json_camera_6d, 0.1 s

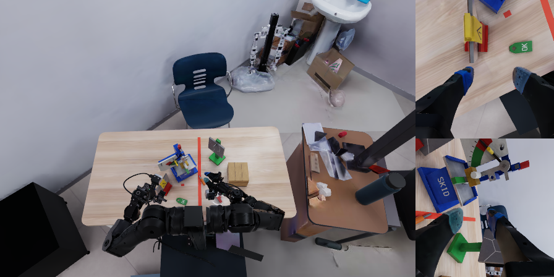R -13 196 1244, -75 -45 48, 10 -81 -58, 30. L -253 277 1239, 22 12 97, 89 37 -25, 50. Camera 1368, 0 -50 -87
{"right": {"position": [-0.013, 0.196, 1.244], "rotation": [-0.649, 0.390, -0.654, 0.103, -0.806, -0.583], "gripper": 0.030}, "left": {"position": [-0.253, 0.277, 1.239], "rotation": [0.387, -0.922, 0.026, 0.894, 0.369, -0.253], "gripper": 0.050}}

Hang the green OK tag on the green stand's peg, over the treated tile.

{"right": {"position": [-0.013, 0.196, 1.244], "rotation": [-0.649, 0.390, -0.654, 0.103, -0.806, -0.583], "gripper": 0.030}, "left": {"position": [-0.214, 0.306, 1.254], "rotation": [0.405, -0.896, 0.182, 0.902, 0.358, -0.243], "gripper": 0.075}}
